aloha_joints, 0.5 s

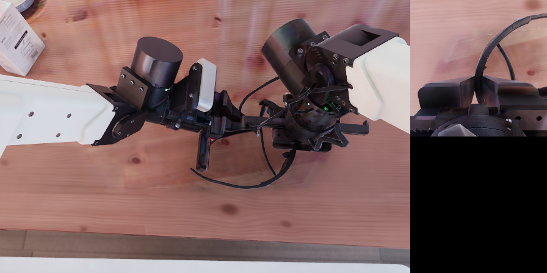R joints 31 97 63 -52 -1 35, 253 -147 74, -1 0 -100, 7 100 0, 8. L joints -38 119 58 24 50 30, 280 -86 78, -9 -93 -35, 100 -8 -3, 0. Camera 72 -15 624, 33 0 -94, 1 -100 0
[-0.670, 2.081, 1.008, 0.424, 0.872, 0.527, 0.00, 0.534, 1.700, 1.091, -0.912, -0.017, 0.609, 0.09]

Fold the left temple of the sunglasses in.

[-0.640, 1.955, 0.881, 0.415, 0.881, 0.542, 0.00, 0.534, 1.700, 1.091, -0.912, -0.016, 0.609, 0.03]
